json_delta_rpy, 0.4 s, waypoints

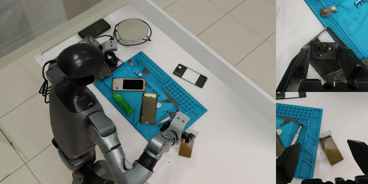R 270 -256 145, 73 19 -66, 24 -97 0, 79. L 312 251 22, 51 -37 -78, -58 -81 1, 44. Camera -201 -585 1284, 33 42 -85, 79 -62 0

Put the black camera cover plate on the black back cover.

{"right": {"position": {"x": 0.0, "y": 0.1, "z": 0.0}, "rotation": {"roll": 0.1, "pitch": -0.1, "yaw": 0.0}, "grip": 0.97}, "left": {"position": {"x": 0.0, "y": 0.0, "z": -0.2}, "grip": 0.74}}
